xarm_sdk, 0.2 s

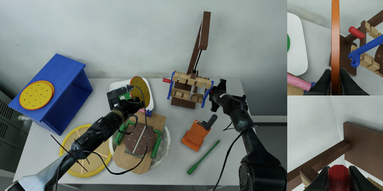R 471 -311 189, 74 3 -68, -67 22 -71, 17. L 373 35 276, 75 -41 -53, -6 -83 55, 6. Camera -2 -11 944, 51 2 -86, 0 -100 -2
right.set_servo_cartesian([470.5, -310.8, 188.5, -133.4, 10.6, -97.2])
right.set_gripper_position(146)
left.set_servo_cartesian([372.9, 35.0, 275.9, 133.4, -40.2, 30.1])
left.set_gripper_position(49)

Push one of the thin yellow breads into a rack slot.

right.set_servo_cartesian([470.4, -310.6, 188.5, -133.4, 10.6, -97.2])
right.set_gripper_position(0)
left.set_servo_cartesian([351.2, -2.3, 271.4, 141.4, -45.1, 21.6])
left.set_gripper_position(0)
